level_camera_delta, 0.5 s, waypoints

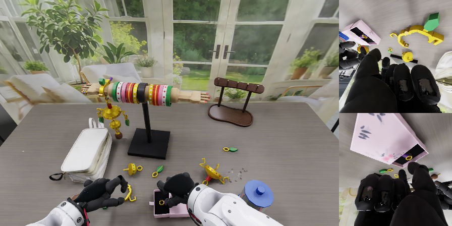R -20 624 254, -52 85 -13, 26 1 -97, 19, tips -15 -139 203, -4 -156 196, -10 -117 108, 4 -115 106, 15 -113 97. L -153 601 253, 81 59 3, -4 0 100, 14, tips -8 146 194, -1 154 180, -8 129 111, 4 125 96, 20 119 86. Camera 690, -1 68 73, 100 1 0

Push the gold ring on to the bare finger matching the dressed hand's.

R486509497501494495503t501499500m500500500l500500500 L500500500500500500502t500500500i500499499m500500500r500500500l500500500
